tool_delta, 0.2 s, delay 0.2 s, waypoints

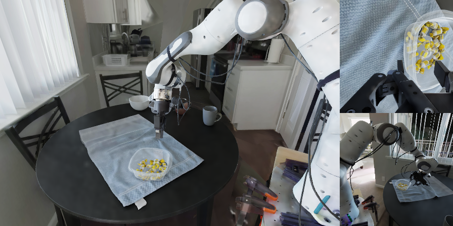R -47 457 723, -7 86 -51, -20 -51 -84, 48. Camera 567, 0 42 91, 100 0 0

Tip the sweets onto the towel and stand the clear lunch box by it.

R489493504496498496499
